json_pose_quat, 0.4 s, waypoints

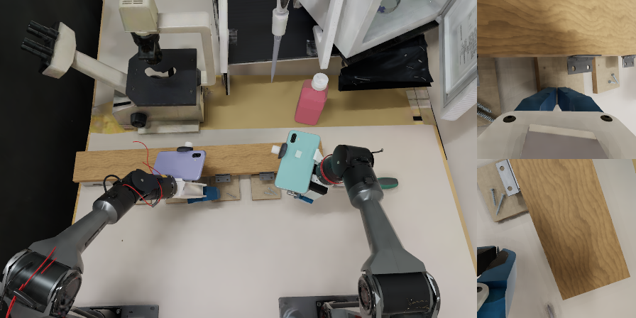R 309 -232 56, 15 21 -97, 93 -35 7, 4. L 320 4 26, 24 -59 -77, -8 -80 59, 1. Camera 31 -43 973, 38 -2 -92, -4 -100 1
{"right": {"position": [0.309, -0.232, 0.056], "rotation": [0.040, -0.813, -0.567, -0.123], "gripper": 0.004}, "left": {"position": [0.320, 0.004, 0.026], "rotation": [0.316, 0.940, 0.003, 0.129], "gripper": 0.001}}

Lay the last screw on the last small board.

{"right": {"position": [0.310, -0.155, 0.049], "rotation": [0.078, -0.824, -0.531, -0.181], "gripper": 0.002}, "left": {"position": [0.320, 0.008, 0.022], "rotation": [0.307, 0.943, -0.007, 0.131], "gripper": 0.003}}
